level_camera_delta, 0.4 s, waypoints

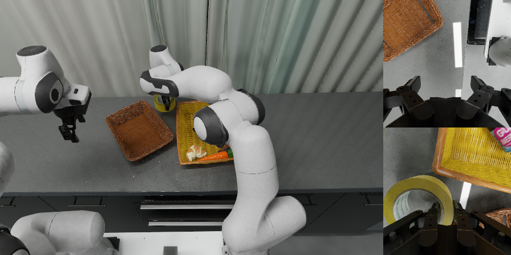R -139 887 853, 1 100 -2, 27 -2 -96, 20. L -412 678 533, -1 100 -1, 4 -1 -100, 85. Camera 982, -1 78 62, 100 1 0

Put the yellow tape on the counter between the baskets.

R504543484501500501480
